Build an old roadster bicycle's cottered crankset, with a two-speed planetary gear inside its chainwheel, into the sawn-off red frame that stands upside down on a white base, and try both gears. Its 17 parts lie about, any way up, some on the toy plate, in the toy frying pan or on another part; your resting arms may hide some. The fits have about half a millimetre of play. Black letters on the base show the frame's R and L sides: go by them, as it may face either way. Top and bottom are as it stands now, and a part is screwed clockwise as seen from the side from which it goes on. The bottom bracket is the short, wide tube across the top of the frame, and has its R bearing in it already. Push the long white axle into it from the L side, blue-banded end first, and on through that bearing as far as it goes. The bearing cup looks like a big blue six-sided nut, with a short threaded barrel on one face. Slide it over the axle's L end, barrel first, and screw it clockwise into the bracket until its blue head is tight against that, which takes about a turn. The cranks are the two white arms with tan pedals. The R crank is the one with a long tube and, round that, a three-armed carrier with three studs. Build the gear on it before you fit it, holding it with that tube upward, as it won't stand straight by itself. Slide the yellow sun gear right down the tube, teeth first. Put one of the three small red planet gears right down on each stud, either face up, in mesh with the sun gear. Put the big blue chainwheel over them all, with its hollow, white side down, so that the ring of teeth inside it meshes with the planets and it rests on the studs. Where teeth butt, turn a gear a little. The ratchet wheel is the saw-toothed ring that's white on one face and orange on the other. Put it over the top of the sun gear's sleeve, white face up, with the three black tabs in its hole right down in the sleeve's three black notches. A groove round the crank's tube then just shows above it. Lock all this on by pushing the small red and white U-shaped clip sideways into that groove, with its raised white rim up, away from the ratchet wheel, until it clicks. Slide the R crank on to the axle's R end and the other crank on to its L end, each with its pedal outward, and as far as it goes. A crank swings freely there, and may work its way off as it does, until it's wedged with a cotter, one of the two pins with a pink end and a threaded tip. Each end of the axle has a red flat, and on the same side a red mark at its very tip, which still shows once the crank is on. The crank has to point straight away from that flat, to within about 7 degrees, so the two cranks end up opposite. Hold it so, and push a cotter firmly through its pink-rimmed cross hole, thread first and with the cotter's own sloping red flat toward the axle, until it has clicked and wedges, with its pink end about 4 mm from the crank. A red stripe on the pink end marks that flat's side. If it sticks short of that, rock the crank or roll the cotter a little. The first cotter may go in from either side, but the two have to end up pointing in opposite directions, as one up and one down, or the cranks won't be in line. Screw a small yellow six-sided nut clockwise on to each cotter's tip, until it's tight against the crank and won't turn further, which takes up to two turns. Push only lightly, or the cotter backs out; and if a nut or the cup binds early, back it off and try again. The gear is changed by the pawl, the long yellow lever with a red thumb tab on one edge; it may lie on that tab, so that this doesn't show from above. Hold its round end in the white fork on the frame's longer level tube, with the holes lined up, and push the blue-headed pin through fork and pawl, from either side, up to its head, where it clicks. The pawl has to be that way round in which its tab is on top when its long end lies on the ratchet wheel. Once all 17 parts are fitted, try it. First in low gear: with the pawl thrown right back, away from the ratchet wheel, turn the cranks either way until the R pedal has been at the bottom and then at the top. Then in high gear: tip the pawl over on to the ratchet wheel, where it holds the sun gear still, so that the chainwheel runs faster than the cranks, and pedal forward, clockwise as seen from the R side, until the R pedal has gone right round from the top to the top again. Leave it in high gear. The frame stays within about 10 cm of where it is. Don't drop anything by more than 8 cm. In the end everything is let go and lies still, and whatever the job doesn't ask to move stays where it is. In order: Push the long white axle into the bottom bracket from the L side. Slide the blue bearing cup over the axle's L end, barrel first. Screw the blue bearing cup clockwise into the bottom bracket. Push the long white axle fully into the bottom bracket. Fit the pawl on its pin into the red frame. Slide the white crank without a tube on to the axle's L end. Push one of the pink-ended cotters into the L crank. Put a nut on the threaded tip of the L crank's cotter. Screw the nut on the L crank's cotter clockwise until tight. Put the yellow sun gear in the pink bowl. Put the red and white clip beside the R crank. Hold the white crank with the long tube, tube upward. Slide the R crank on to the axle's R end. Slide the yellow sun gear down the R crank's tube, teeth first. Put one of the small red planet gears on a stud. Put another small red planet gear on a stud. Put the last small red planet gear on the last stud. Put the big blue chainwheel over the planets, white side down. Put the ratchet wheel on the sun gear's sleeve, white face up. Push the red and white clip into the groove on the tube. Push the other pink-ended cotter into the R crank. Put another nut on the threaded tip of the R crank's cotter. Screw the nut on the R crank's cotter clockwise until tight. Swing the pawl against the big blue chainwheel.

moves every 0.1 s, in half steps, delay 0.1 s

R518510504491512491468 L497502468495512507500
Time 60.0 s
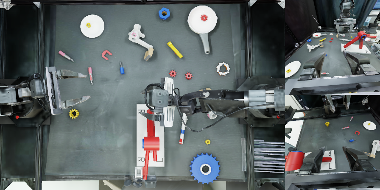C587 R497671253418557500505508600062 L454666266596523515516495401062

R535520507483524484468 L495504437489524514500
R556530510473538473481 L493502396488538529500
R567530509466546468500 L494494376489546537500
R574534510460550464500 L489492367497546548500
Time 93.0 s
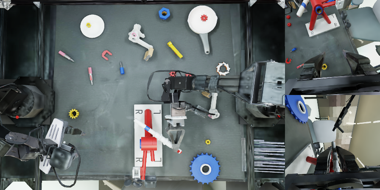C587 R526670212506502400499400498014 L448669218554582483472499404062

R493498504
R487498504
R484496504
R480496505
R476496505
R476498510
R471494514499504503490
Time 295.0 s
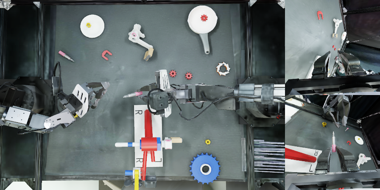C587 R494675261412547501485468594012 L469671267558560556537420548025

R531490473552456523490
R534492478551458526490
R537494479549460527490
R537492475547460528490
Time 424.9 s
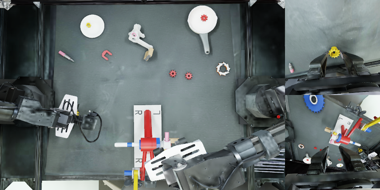C587 R518651219502600503407503463035 L428705242496600501478500402040

hold
hold
L500474500
L500450500
L506436499
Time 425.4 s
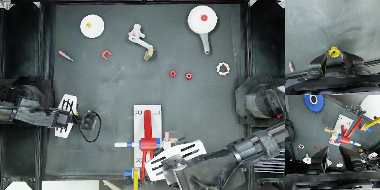C587 R518651219502600503407503463035 L427704243495600501478500402040

L512432496
L512454496
L512474496
L512488496
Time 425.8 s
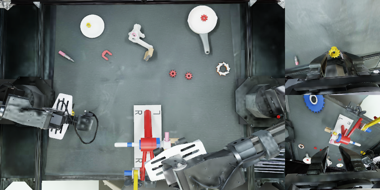C587 R518651219502600503407503463035 L426696243494600501478500402040

L512490496
L512490496
L512492496
L510494497
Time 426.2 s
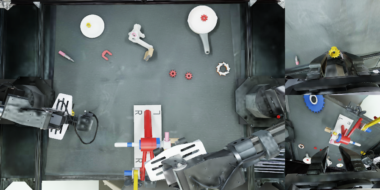C587 R518651219502600503407503463035 L427695243495600501478500402040

L506496499
hold
hold
hold
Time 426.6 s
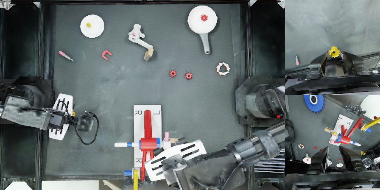C587 R518651219502600503407503463035 L428694242496600501478500402040

hold
R491492504496506509500 L508492498495498485500
R484482508491512518500 L517482498490494467500
R472470516486522530500 L521474498483492448500
R465462524482528536500 L524470499478490439500
R460460527480532539500 L528466502478488433500
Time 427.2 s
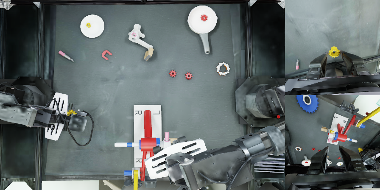C587 R515648220490599498405490471035 L432689241520598493480497402040

R458458528479534542500 L530462501478488433500
R458456528480534544508 L533458499478488433500
R458454528480534544508 L538456499478488433500
R456456529479534542505 L545448500477488431500
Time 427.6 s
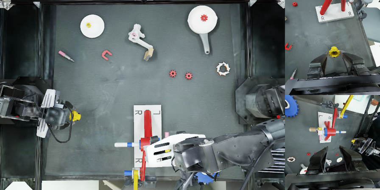C587 R509641225464593491407464492040 L439680240560578483484491402040

R456456529480532544500 L548440498477490431500
R455458531481534543500 L558426500477488431500
R457456530481534543500 L563418500478488433500
R457458530481534543500 L567408500480488434500
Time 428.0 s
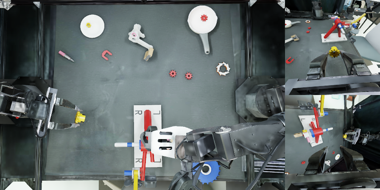C587 R502633229440579490420442516043 L448666240588542478484483403040

R455456531481532543500 L570406496479488437500
R455456531481532543500 L572406495483488439500
R457454530481532543500 L572404495484486441500
R451464527482528540500 L574400496486484440500
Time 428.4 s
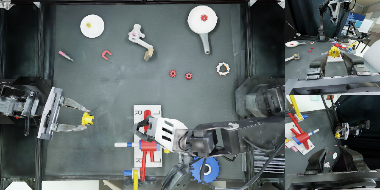C587 R495626234421561496443428538043 L461648240599501483484477404040

R447472524487522536500 L574392496488482437500
R449490514492512524500 L561410496490484445500
R449510510497506513500 L547430496493486454500
R464514505 L525462496495492473500
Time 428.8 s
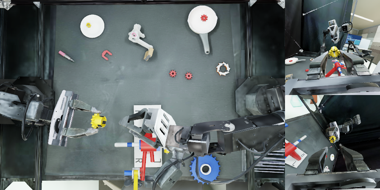C587 R487621238411545503462422550043 L472631240594466494486475404040

R478508505 L510484497498496487500
R487496502 L504498498
R489494501
R489494501 L500502496
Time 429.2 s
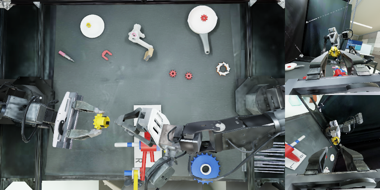C587 R485623238411545503463422550043 L475627240591458498486475404040

R489494501
R492496502
R496494502
hold
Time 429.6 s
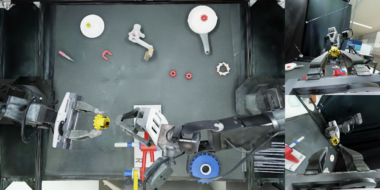C587 R484623238410544503464422551043 L475627239591458498486475404040

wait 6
R483502502
R471508501502500499500
R467508505
R471508505
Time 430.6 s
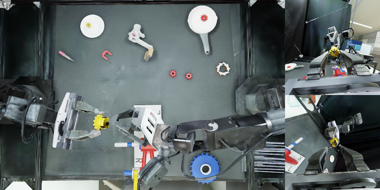C587 R481623238410544504464422551043 L475627239591458498486475404040

R476506505
R481506503
R487502500
R489500501
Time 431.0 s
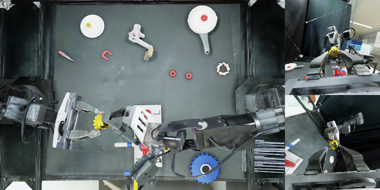C587 R477625239410544504464422551043 L475627239591458498486475404040

R487504500
R486506503
R487506502
R495502503
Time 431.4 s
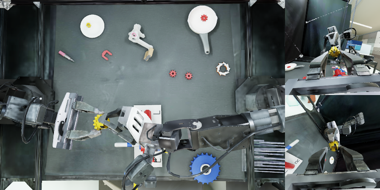C587 R474626239410544504464422551043 L475627239591458498486475404040

hold
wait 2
R501496502502500499495
R501498502502500499495
R500500500502500499492
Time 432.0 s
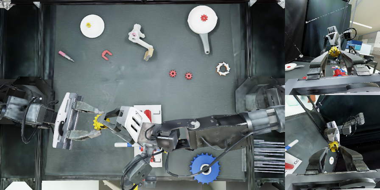C587 R474626239410544504464422550040 L475627239591458498486475404040

R501500502500500500492
R500500500500500500492
R499502498500500500492
R500500500500500500492
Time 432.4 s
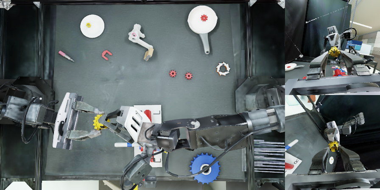C587 R474626239410544504464421550030 L475627239591458498486475404040

R500500500500500500492
R500500500500500500495
R501500502500500500495
R500500500500500500506
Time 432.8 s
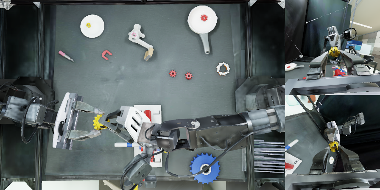C587 R474626239410544504464422550029 L474627239591458498486475404040

hold
hold
hold
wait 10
L501500502500500500515
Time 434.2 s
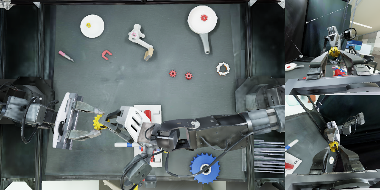C587 R474626239410544504464422550029 L474627239591458498486475404040

L501500502500500500515
L500498500500500500510
hold
hold
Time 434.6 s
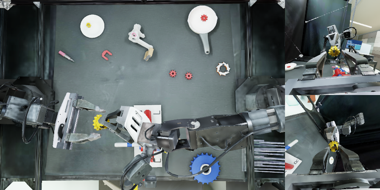C587 R474626239410544504464421550029 L475628239591459497486475404054

L499496503
L483504502
L470510502
R500504500 L464512500
L473510500
L478508500
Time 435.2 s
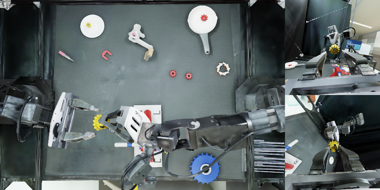C587 R474626239410544504464421550029 L470629239591459498486475404054

L482510500
L482508500
L482508500
L484506499
